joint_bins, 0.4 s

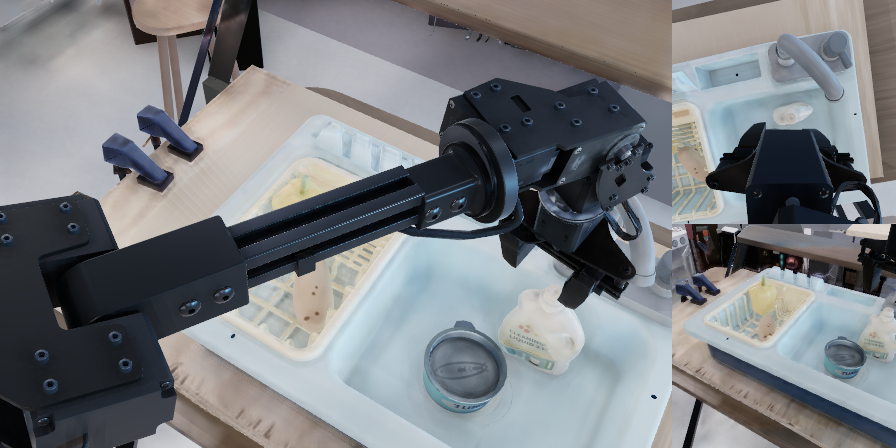R joints -28 14 -13 6 77 -19, 356 -170 167, 19 -1 -98, -17 -99 -2, 37. Camera 35 -209 575, 52 35 -78, 56 -83 0

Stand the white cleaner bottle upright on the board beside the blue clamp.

128 128 140 130 109 132 182
